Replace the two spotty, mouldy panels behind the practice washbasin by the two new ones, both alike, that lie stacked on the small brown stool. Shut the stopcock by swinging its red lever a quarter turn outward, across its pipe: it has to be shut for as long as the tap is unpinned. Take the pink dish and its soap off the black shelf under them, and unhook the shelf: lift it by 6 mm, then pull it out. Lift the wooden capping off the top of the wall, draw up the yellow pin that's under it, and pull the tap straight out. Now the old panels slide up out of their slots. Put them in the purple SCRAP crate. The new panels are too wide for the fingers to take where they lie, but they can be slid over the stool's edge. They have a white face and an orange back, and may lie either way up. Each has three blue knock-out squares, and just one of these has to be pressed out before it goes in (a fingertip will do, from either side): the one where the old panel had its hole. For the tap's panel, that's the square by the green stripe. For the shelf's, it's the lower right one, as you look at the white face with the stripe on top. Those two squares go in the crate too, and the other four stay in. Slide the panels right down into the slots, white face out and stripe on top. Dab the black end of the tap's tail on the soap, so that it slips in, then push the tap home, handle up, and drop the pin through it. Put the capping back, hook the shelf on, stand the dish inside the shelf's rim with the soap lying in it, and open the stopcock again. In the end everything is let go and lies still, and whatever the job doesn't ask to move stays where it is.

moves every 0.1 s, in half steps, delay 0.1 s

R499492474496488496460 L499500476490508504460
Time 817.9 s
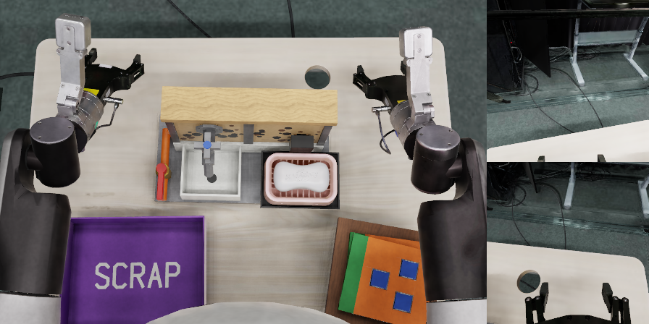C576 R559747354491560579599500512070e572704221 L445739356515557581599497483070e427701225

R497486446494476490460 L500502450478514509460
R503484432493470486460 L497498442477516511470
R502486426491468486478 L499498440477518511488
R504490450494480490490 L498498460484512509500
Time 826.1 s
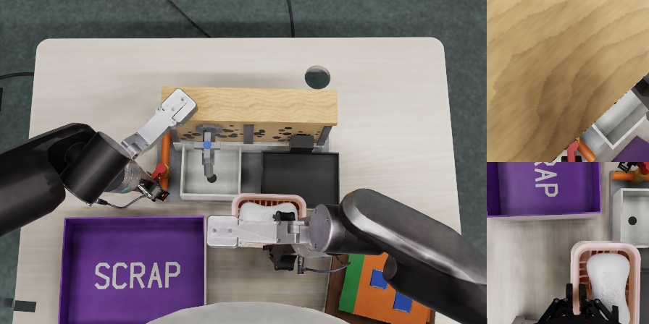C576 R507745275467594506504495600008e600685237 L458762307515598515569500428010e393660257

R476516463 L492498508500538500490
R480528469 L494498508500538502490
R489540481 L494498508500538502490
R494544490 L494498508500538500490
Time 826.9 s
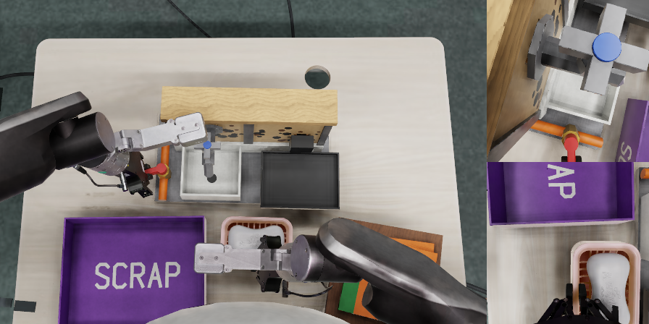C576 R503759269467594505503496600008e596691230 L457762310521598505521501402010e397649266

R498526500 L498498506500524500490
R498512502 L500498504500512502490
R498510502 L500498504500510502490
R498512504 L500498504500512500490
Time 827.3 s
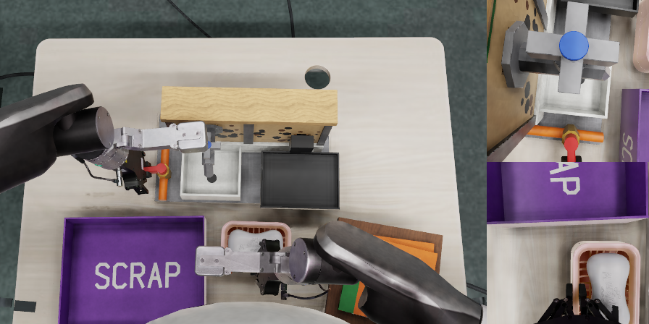C576 R503763268467594505504496600008e595692228 L456762311521598503509501400010e399647268

R498514502 L500498504500514500490
R498514502 L500498504500514500490
R498514502 L500498504500514500490
R500512502 L500498504500512500490
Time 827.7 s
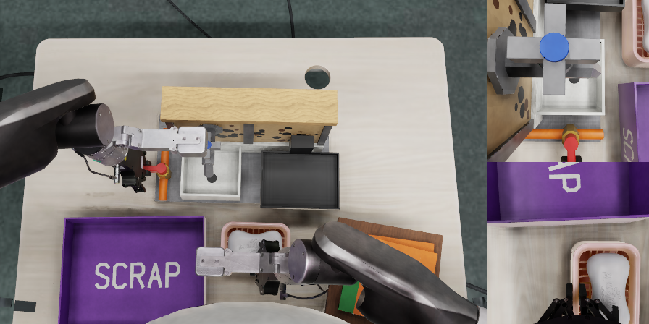C576 R503767268467594505504496600008e594693227 L456762312521598500498501400010e400646269

R500504502e493508488
Re494506490
R496498500
R496498500
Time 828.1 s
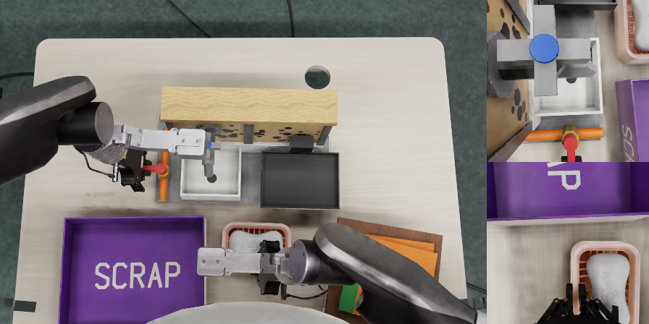C576 R504767268467594505504496600008e593694226 L456762312521598500496501400010e401646270

hold
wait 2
R498498502498500502514 L500498502500500500540
R498498502498500502510 L500498502500500500540
R500500502500500500507 L500500500500498500540
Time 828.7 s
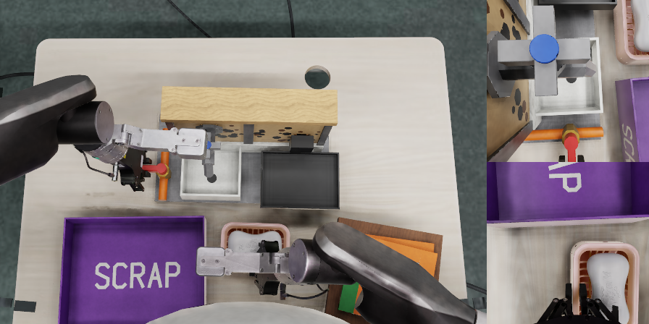C576 R503767268466594505504497600017e593694226 L456762312521598500495501400036e401645270

L502502498500498500533
R502482498496500500500 L502472498500500500520
R504464496492498500500 L502444498498500498510
R511438517498508506500 L500412506500498494500
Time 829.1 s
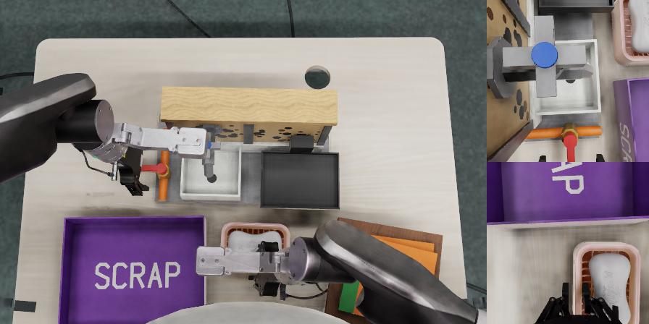C576 R503764267465594501503500600017e594693226 L456756312521598499495500400068e399642269

R516420537504516510500 L499396512500498492500
R518440537505520512500 L501402516502498492500
R518466535503520514500 L501418516502498492500e471476475
R520480533501520514500 L500426510500498490500e473484475
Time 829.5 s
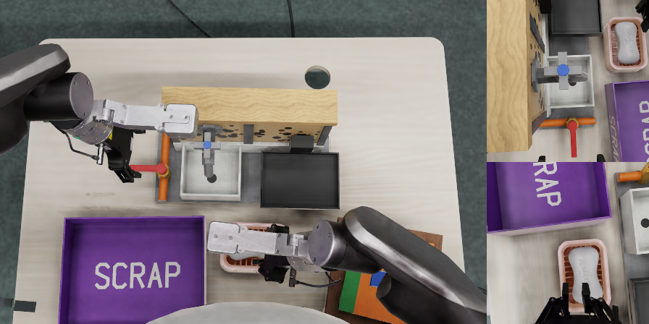C576 R505751275457590508516499599017e597692224 L456737314526597499495500400068e394633266

R515488521500512508500e500506466 L500454508502498494500
R515486525502520510500e494510456 L502460508502498494500
R514478537505530516500 L506454506500498494500
R520482541507536514500 L515446513500498492500
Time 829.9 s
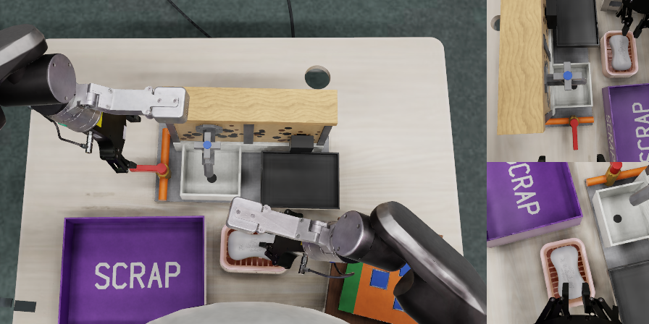C576 R509747282452586518531498595017e596693215 L456728316530595499496501400068e391631263

R518486537505536512500 L523448513500498490500
R514490531503536512500 L533458516500498490500
R514490533504538510500 L541466516500498490500
R513492529504538508500 L551478516500500492500
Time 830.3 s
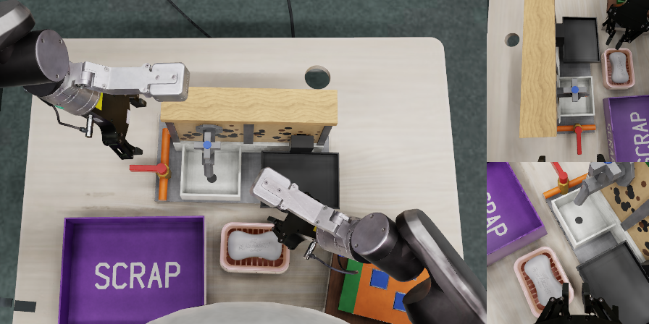C576 R512744291453581535556496583017e590696205 L462719319536593499497501400068e391629264

R511494529504538508500 L555486515500500492500
R513496529504538506500 L559496513500500492500
R511496527504538506500 L557504511500498494500
R511496527504538506500 L559506509498498494500e527526523
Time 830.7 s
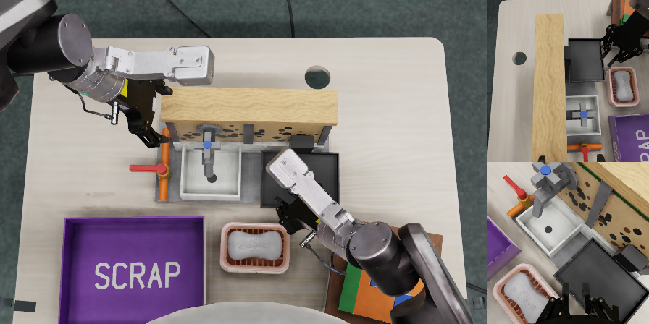C576 R516743298462577551576495564017e578700195 L473717322540592500497501400068e396630268

R509496528504538506500 L559504509498500492500e529528523
R509498528504538506500 L559506509498500492500
R509500526504538506500 L559506511500500494500
R511500527504538506500 L559506511500500494500
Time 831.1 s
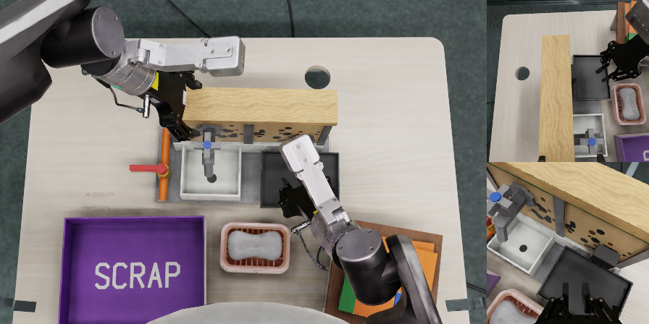C576 R518742304474574562590495544017e564702190 L483717324543590499497501400068e401633272

R509498528502538508500 L559504511498498492500
R505500516500522506500 L536504504
R503500514502518504500e480500503 L532504504
R511500517504524502500e482500505 L534504506500500496500
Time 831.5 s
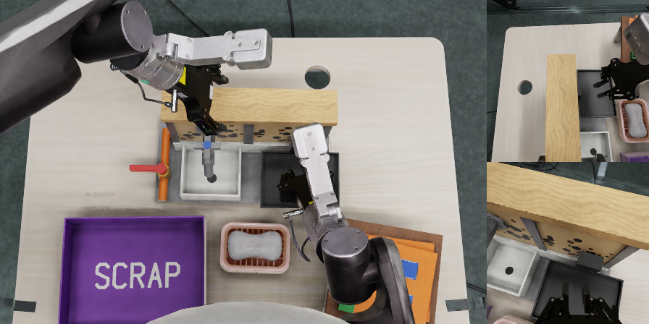C576 R521742309487572568598498521017e549701187 L492718327546589499497501400068e408635276

R503498518504522502500 L540502504
R498498510502512502500 L522504501
R498498508500510502500 L520502501498498496500e508516504
R503498512502512500500e507506514 L518504503
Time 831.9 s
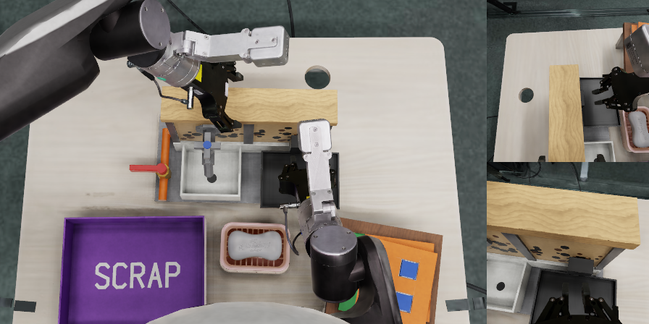C576 R522742311495571571600499509017e545701188 L498718328548588500497501400068e411637277

R503498512502510502500e517508515 L520504501
R505498512502506500500 L518504501500500498500
R502498510502510500500 L518502501
R502498510502510502500 L516502501498498496500
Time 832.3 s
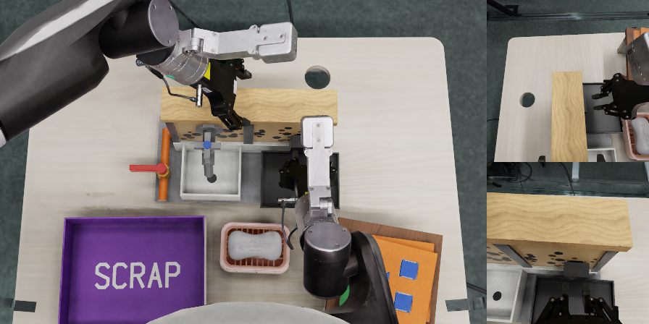C576 R523741313500570572600499501017e546702190 L501718329549587499497501400068e413639278

R500498510502510502500e515508515 L516502501
R502498506500506500500e523508515 L510504500
R500496504 L508502498
L504500500
